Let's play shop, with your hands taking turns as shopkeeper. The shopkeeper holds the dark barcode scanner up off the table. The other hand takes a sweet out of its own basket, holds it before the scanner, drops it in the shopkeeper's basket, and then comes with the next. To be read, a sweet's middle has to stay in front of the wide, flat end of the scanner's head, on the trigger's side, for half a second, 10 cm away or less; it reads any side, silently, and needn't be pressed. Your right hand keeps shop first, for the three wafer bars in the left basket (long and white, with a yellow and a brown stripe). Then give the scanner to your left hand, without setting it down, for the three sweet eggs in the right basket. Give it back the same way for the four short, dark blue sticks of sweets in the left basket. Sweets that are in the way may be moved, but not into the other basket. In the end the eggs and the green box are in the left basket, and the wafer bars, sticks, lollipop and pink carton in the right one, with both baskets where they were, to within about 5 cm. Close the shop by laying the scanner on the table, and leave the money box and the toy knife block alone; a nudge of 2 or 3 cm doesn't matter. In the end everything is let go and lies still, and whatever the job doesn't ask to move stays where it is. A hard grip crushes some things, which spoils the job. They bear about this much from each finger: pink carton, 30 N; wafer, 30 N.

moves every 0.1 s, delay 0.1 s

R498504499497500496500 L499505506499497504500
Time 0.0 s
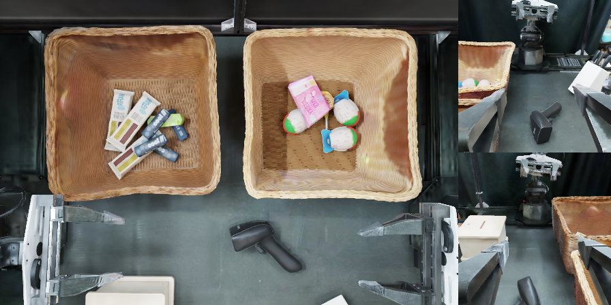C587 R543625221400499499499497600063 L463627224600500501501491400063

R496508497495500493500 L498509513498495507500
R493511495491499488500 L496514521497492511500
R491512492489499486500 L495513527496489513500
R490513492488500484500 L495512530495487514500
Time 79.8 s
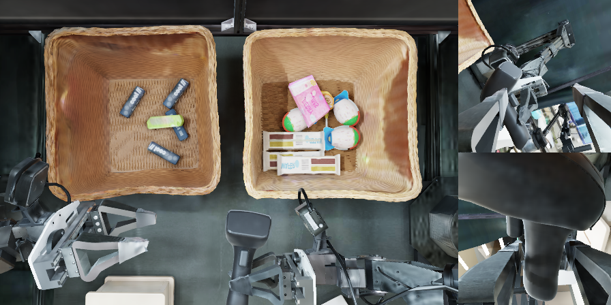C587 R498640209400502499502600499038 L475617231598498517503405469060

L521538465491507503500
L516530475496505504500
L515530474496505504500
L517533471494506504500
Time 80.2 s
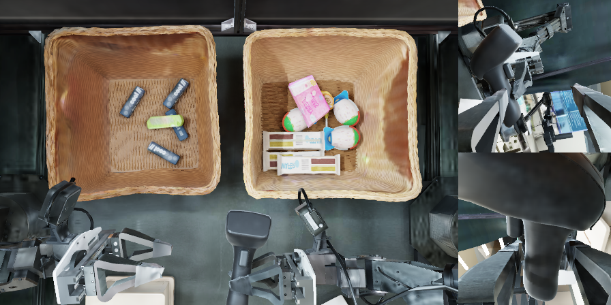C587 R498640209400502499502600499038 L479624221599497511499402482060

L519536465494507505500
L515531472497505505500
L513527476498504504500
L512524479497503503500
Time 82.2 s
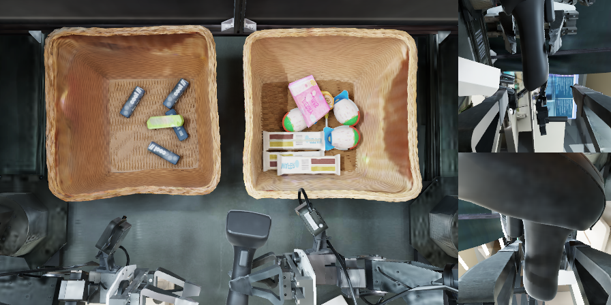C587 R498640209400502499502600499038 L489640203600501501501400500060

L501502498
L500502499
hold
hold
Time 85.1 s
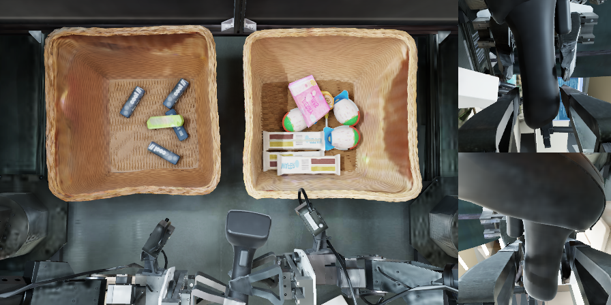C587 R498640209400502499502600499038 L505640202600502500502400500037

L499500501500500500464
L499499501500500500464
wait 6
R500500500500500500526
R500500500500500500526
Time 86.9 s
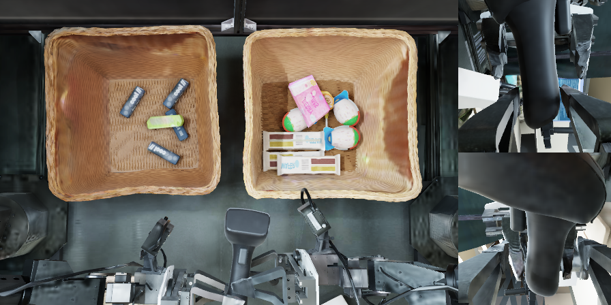C587 R500640210400502500502600499062 L505641202600502500502400500037

R542502499506498498500
R531503499506499497500
R529504498510498495500
R531505497514497494500
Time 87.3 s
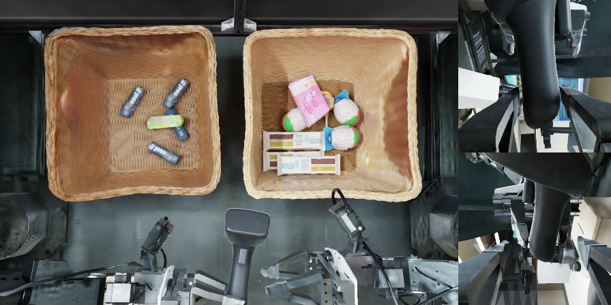C587 R512639209400502498502600507062 L505641202600502500502400500037

R534505496518495494500
R533506496520494493500
R531507497521494493500
R530508497521494494500
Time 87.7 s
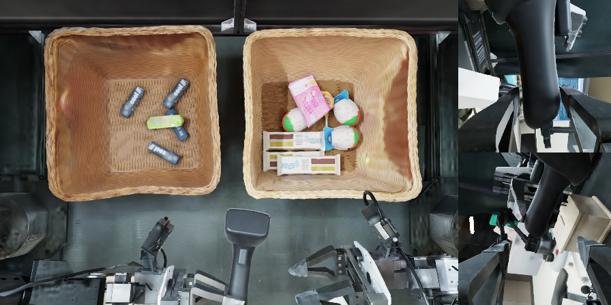C587 R523638208401508494506595530062 L505641202600502500502400500037

R526508503521496494500
R523509509521498493500
R517509518520501493500
R513510525520503492500
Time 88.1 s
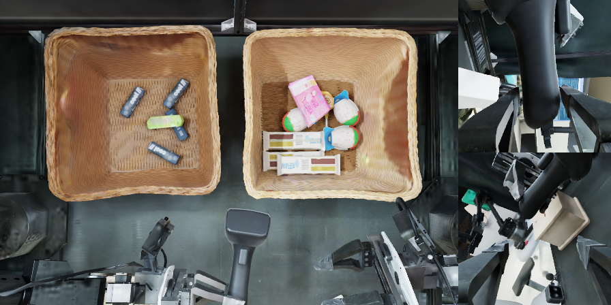C587 R532637209401514491507583555062 L505641202600502500502400500037

R510510531520505491500
R509509531520505491500
R509507531519505491500
R508505531519504490500
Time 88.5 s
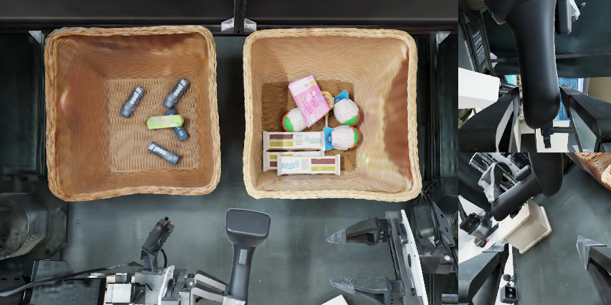C587 R537639220403524501515561578062 L505641202600502500502400500037

R507503532518504489500
R507502532518504489500
R507503532519504488500
R507503532519503487500
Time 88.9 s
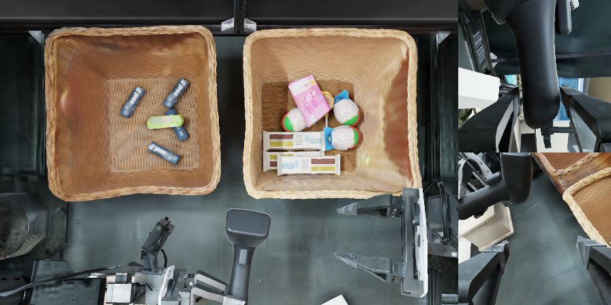C587 R540639229406532509523542588062 L505641202600502500502400500037

R507503532518502485500
R508503532517502484500
R508503533514501484500
R508504532513500483500
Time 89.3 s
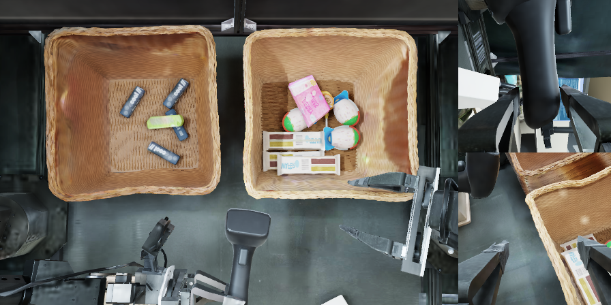C587 R543640240412543519527513595062 L505641202600502500502400500037

R508507531511500482500
R509508528509498481500
R510515524507496480500
R510518522505496480500
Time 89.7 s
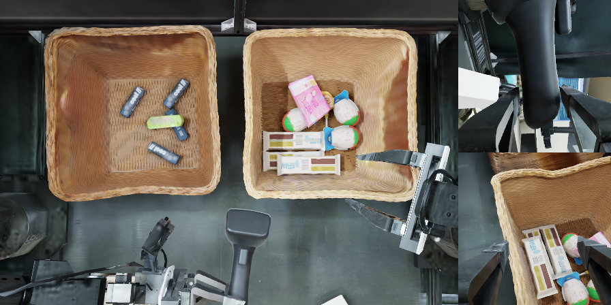C587 R547641250421556525524490597062 L505641202600502500502400500037

R510521518503494480500
R511522516502493480500
R512524515500492480500
R512524515498492480500
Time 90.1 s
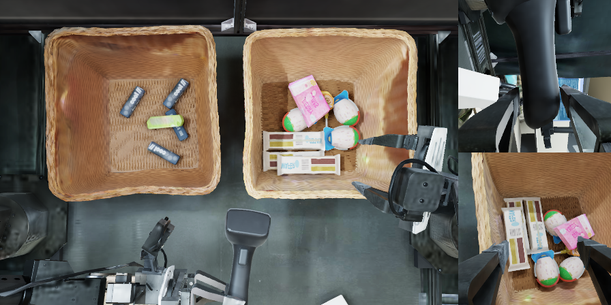C587 R551648256435572523509477597062 L505641202600502500502400500037

R511523515496491480500
R511523514495490480500
R512523513494489481500
R512523513493489482500
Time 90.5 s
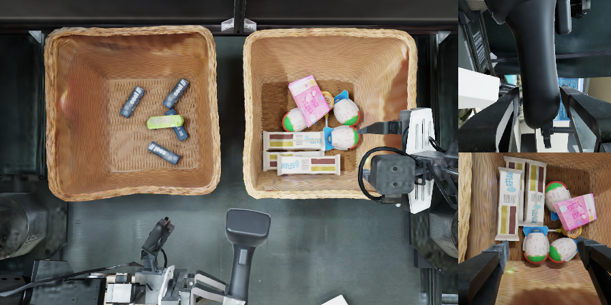C587 R555655260451586515489477597062 L505641202600502500502400500037

R508515509494494489500
R507513508493495491500
R507513508492494491500
R507513508492494491500
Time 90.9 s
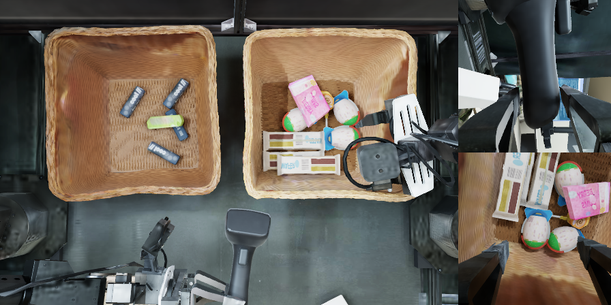C587 R558661264464593505474485595062 L505641202600502500502400500037

R505510505494497494500
R504508504494498495500
R504508503494498495500
R504508504494498495500
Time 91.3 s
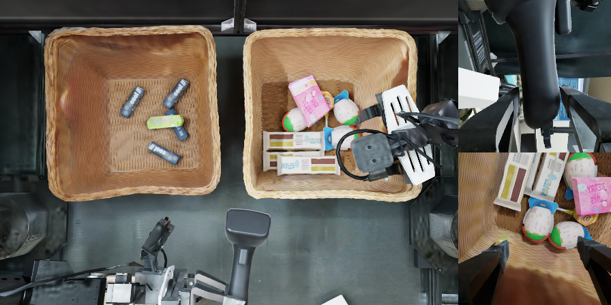C587 R560664265471596498466492594062 L505641202600502500502400500037

R504508505495497495500
R503506503495498496500
R504506503495499497500
R504506503495499497500
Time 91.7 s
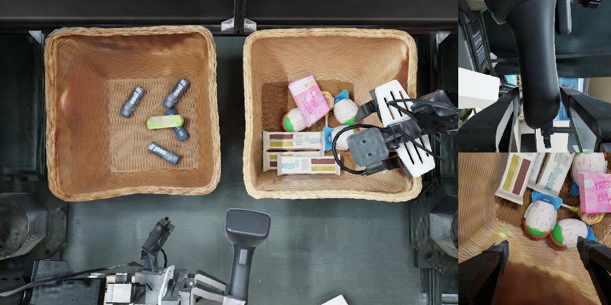C587 R561666267476597493461497592062 L505641202600502500502400500037

R503505502496500498500
R501502501497501499500
R500501500497502499500
R501501500497502499500
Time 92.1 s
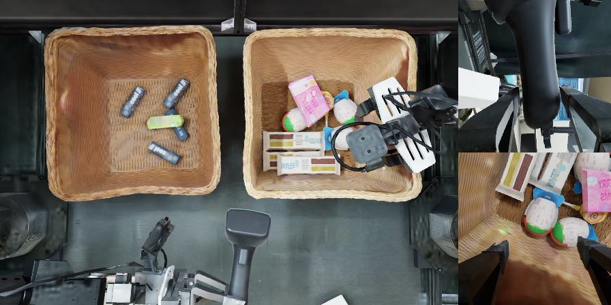C587 R562667267478597491459499591062 L505641202600502500502400500037

R500501500498502499500
hold
hold
hold
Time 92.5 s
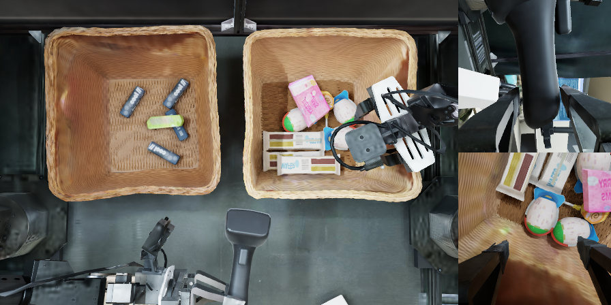C587 R562667267479597490459500591062 L505641202600502500502400500037

hold
hold
hold
hold
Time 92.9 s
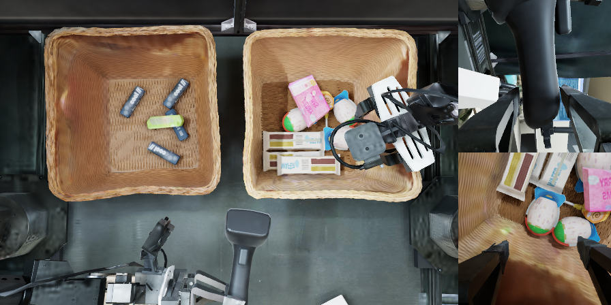C587 R562667267479597490460501592062 L505641202600502500502400500037

R500511501501501497500
R500522502503501492500
R500534502505500489500
R500542499505499487500
R501535498504499489500
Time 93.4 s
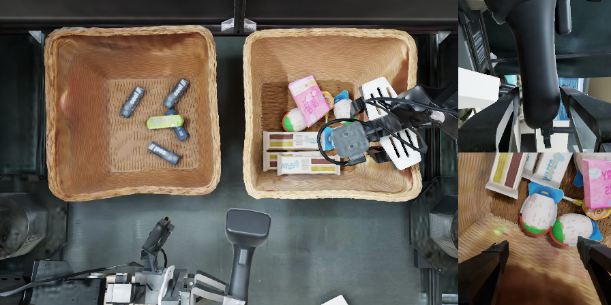C587 R562674269487599494463501593062 L505641202600502500502400500037

R502536498503498491500
R502538498503498492500
R503536498502499493500
R502533497502498495500
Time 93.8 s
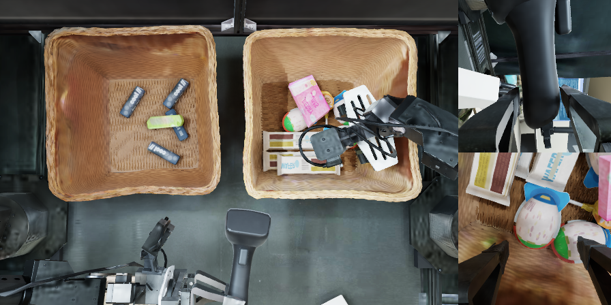C587 R561687270497600498464501593062 L505641202600502500502400500037

R502532497501498497500
R502525496
R503517495
R503509496
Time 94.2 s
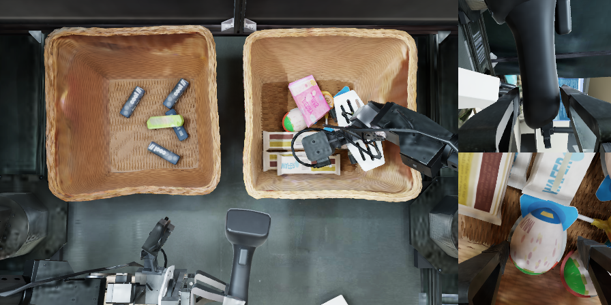C587 R561696270500600499464501593062 L505641202600502500502400500037

R503505496
R502502496
R503502495
R503501496500498499460
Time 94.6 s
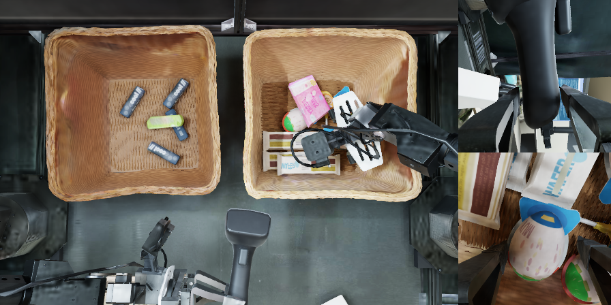C587 R561697270500600499464501593062 L505641202600502500502400500037

R502501496500499499460
R501500498500499500460
R501500499500499500460
R500500499500500500460
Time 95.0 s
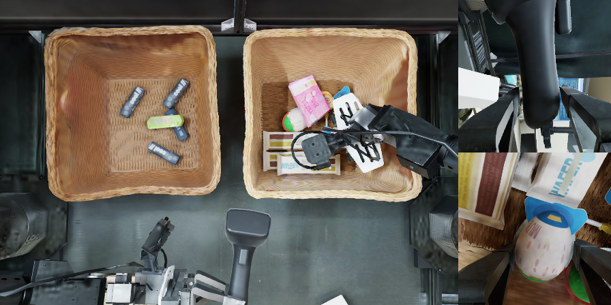C587 R562698270501600499463501593046 L505641202600502500502400500037

R500500499500500500460
R499485499
R497470498499501501490
R489453496498504504490
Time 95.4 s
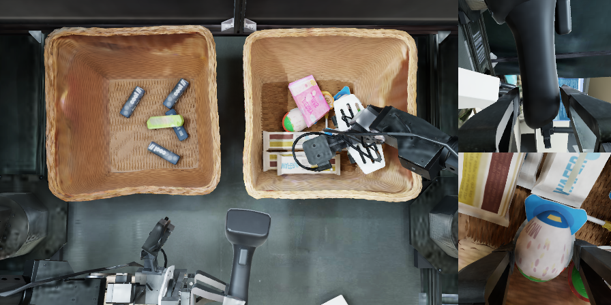C587 R563696269502600498463502593046 L505641202600502500502400500037

R480443496498507508490
R471439492496510511490
R465438488494512514490
R461437486493513515490
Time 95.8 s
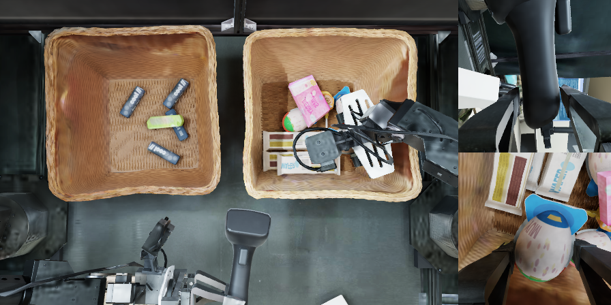C587 R557678265494600494471504596046 L505641202600502500502400500037

R460436486493514516490
R460435486493514516490
R460435486493513516490
R458437485493513516490
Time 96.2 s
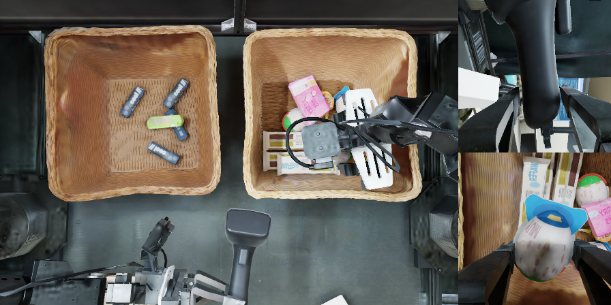C587 R545658259477596487487510599046 L505641202600502500502400500037

R456438484493513516490
R454441481493513516490
R451442480493513517490
R449445478493513517490
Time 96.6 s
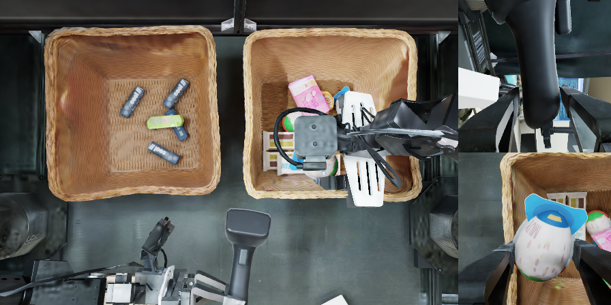C587 R530640253459590484502518598046 L505641202600502500502400500037

R447446479493513517490
R450453481494512515490
R455458484495510514490
R466468489496507511490
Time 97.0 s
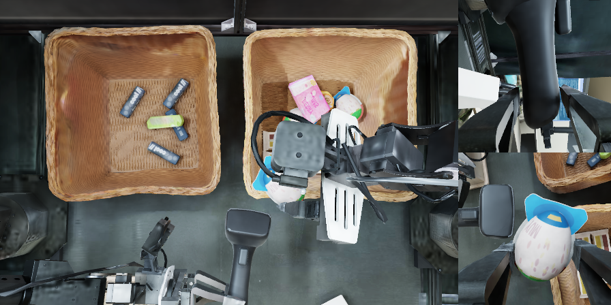C587 R513623244441579485515529595046 L505641202600502500502400500037

R476476494498505508490
R486484500499504505490
R491487502500502504490
R494492503500501503490
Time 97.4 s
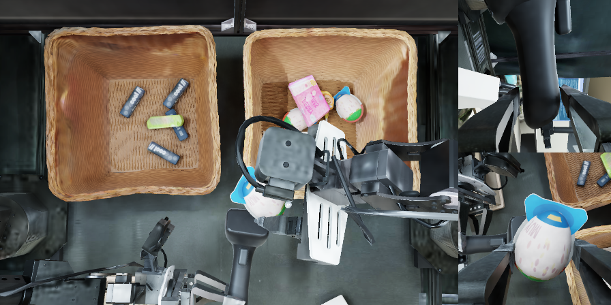C587 R508619242437576485517532593046 L505641202600502500502400500037

R495492503
R495493503
R495493503
R496494503
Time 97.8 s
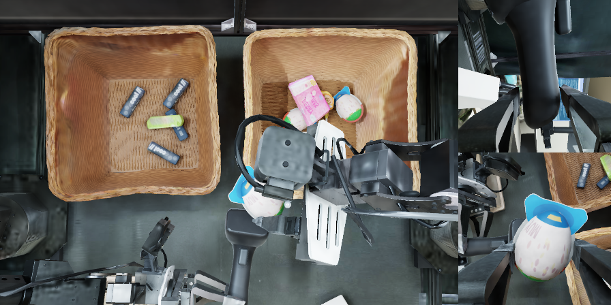C587 R507618242436576486517532593046 L505641202600502500502400500037

R498496502
R499497501
hold
hold
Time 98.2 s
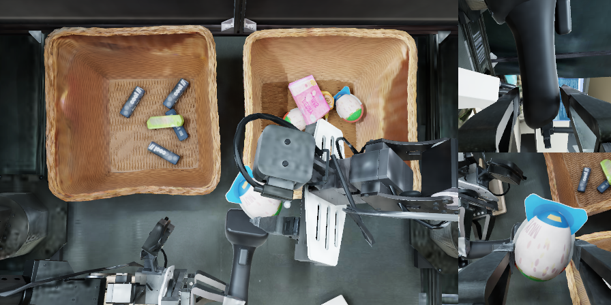C587 R506617242435575486517532593046 L505641202600502500502400500037

hold
R488503504499502500490
R476506508498504500490
R467508511496505501490
R463509511496505501490
R466507509496505501490
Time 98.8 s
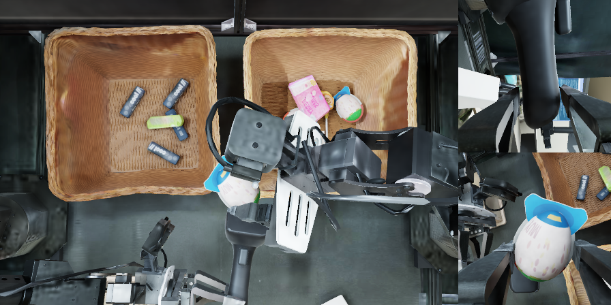C587 R498619245434574487522536591046 L505641202600502500502400500037

R466506507496505501490
R464508507496505501490
R463509508497505501490
R465514508497505501490
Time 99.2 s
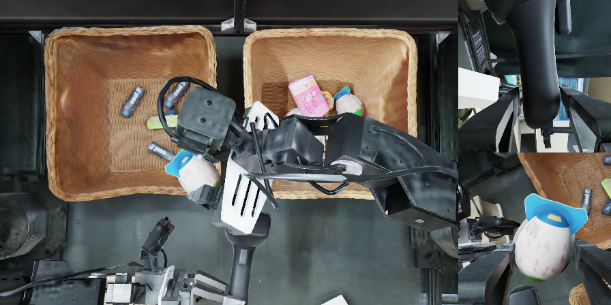C587 R485623249433573487529542586046 L505641202600502500502400500037

R467518508496506501490
R471517507496506501490
R474521506497505501490
R477524504497505502490
